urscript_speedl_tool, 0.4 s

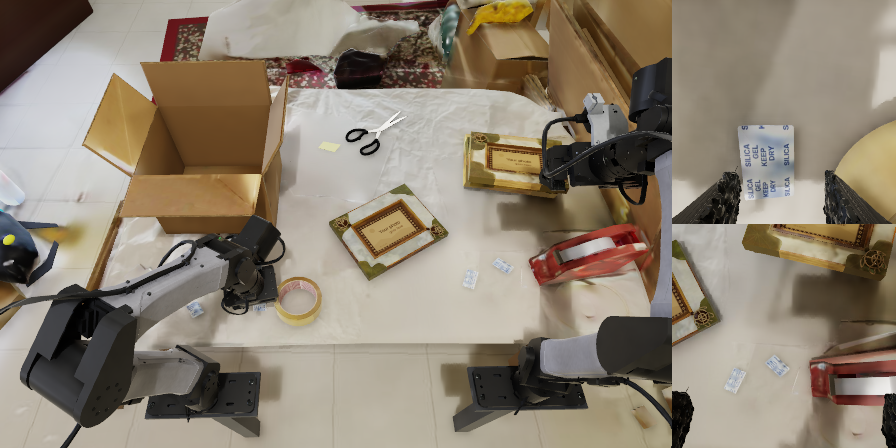R 389 538 443, -3 89 45, 100 2 4, 94. L -173 812 347, 3 99 16, 98 -6 19, 41. Camera 844, -1 84 55, 100 1 0

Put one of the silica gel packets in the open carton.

speedl(in_tool([0.000, 0.000, 0.000, 0.00, 0.00, 0.00]), a=5) # right
rq_move(0) # right
speedl(in_tool([-0.015, -0.011, 0.027, 0.09, -0.11, 0.01]), a=5) # left
rq_move(144) # left
